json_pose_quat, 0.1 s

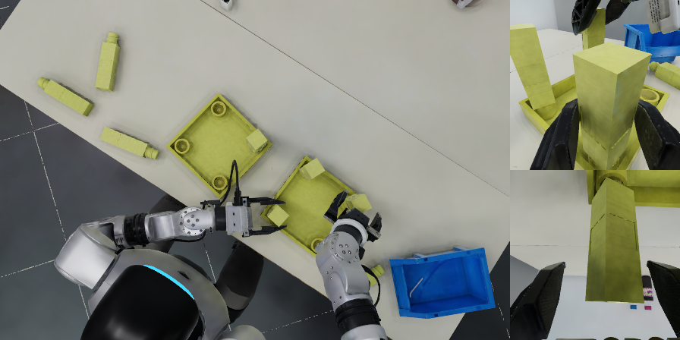R 324 -208 120, 63 -8 -77, 6 100 -6, 69. L 222 -89 81, 60 -80 -10, -80 -60 0, 42. Camera 228 -22 1043, 4 3 -100, 55 -83 0
{"right": {"position": [0.324, -0.208, 0.120], "rotation": [0.335, 0.018, 0.941, -0.036], "gripper": 0.069}, "left": {"position": [0.222, -0.089, 0.081], "rotation": [0.300, 0.662, -0.332, 0.601], "gripper": 0.042}}

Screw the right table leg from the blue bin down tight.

{"right": {"position": [0.324, -0.205, 0.120], "rotation": [0.289, -0.078, 0.954, -0.013], "gripper": 0.070}, "left": {"rotation": [0.299, 0.662, -0.331, 0.602], "gripper": 0.000}}
